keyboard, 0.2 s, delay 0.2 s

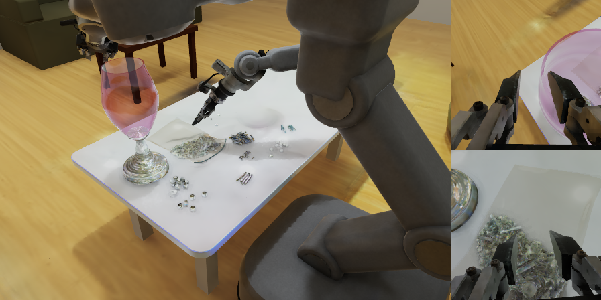R -116 636 1063, -64 77 6, 17 6 98, 38. L -344 318 854, -38 62 69, 93 26 27, 30. Camera 734, 0 59 81, 100 1 0

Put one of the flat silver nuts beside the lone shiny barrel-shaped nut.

R> d22 f12 w34 e3 l6 x10 L> a13 r1 s2 i2 j1 x1
